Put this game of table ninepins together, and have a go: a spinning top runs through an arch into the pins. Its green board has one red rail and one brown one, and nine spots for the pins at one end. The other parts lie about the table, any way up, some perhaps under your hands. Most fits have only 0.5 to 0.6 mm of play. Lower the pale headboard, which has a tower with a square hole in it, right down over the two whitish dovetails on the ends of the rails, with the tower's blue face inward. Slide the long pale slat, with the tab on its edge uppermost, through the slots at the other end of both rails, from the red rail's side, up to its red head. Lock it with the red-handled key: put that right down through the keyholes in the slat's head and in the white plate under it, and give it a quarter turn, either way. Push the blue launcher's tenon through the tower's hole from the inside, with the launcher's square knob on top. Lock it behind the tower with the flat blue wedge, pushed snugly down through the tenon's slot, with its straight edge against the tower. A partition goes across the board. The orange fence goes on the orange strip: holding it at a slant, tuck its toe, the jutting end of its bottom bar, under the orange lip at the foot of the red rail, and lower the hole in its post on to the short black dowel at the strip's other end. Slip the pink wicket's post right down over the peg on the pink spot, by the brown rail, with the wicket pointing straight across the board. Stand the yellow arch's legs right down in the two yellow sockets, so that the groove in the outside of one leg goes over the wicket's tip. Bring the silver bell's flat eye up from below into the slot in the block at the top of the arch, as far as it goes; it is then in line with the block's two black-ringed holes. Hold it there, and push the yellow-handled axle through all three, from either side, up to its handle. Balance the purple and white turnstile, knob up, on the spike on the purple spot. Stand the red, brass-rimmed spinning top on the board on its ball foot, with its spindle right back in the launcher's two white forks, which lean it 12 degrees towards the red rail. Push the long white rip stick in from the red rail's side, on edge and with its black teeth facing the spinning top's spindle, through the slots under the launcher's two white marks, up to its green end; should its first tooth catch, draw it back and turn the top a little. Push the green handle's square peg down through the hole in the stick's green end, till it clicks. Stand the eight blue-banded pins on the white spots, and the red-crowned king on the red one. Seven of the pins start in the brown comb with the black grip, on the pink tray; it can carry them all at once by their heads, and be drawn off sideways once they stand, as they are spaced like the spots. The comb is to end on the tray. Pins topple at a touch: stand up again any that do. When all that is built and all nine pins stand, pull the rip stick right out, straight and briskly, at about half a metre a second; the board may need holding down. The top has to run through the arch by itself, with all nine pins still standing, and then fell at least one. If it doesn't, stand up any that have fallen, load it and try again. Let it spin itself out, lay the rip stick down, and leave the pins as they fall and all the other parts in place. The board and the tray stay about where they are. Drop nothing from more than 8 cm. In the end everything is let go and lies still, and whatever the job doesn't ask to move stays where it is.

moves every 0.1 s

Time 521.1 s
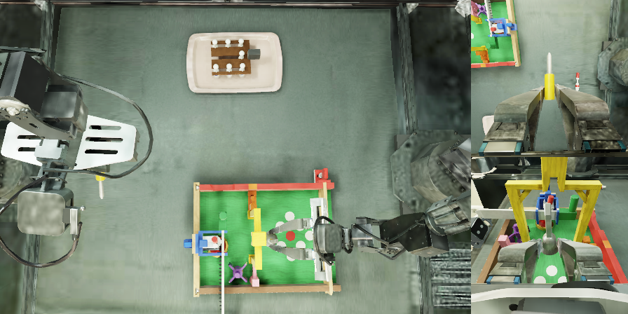C579 R520694245407537499502502400021 L455638271497598482600502495010

R499506503
R500503503
hold
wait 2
R496496501498499500490
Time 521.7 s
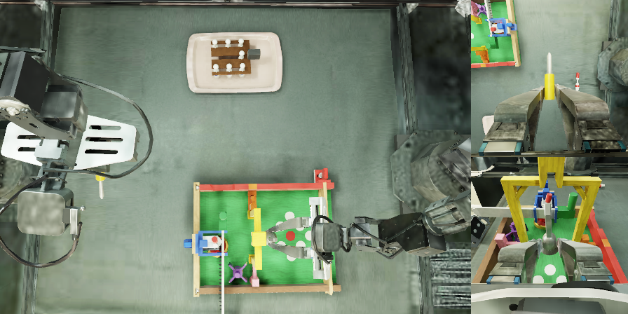C579 R520695246407538499502502400021 L455638271497598482600502495010

R492492502495498499490
R490497502496498498490
R490502501
R490503499
